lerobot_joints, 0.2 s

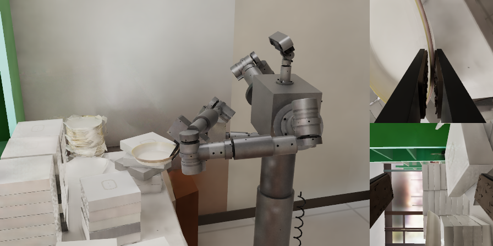R joints 55 -102 -129 -113 66 -52 21, 358 -277 268, 98 -21 0, 1 1 -100, 78. L joints 3 81 -18 -112 -50 84 2, 458 -14 280, 48 -27 -83, -72 41 -55, 4. Torso joints 227. Base. Camera 555 1539 990, -9 -94 -34, -100 9 0
{"right_j1.pos": 55.1, "right_j2.pos": -102.1, "right_j3.pos": -128.6, "right_j4.pos": -112.6, "right_j5.pos": 66.3, "right_j6.pos": -52.5, "right_j7.pos": 21.1, "right_grip.pos": 100, "left_j1.pos": 3.2, "left_j2.pos": 81.0, "left_j3.pos": -18.3, "left_j4.pos": -112.2, "left_j5.pos": -49.7, "left_j6.pos": 83.7, "left_j7.pos": 2.0, "left_grip.pos": 6, "t1.pos": 227.0, "forward.pos": 0.0, "left.pos": 0.0, "turn_left.pos": 0.0}

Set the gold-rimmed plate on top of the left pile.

{"right_j1.pos": 55.1, "right_j2.pos": -102.1, "right_j3.pos": -128.6, "right_j4.pos": -112.6, "right_j5.pos": 66.3, "right_j6.pos": -52.5, "right_j7.pos": 21.1, "right_grip.pos": 100, "left_j1.pos": 4.0, "left_j2.pos": 80.1, "left_j3.pos": -19.2, "left_j4.pos": -111.4, "left_j5.pos": -49.4, "left_j6.pos": 83.2, "left_j7.pos": 3.5, "left_grip.pos": 0, "t1.pos": 227.0, "forward.pos": 0.0, "left.pos": 0.0, "turn_left.pos": 0.0}
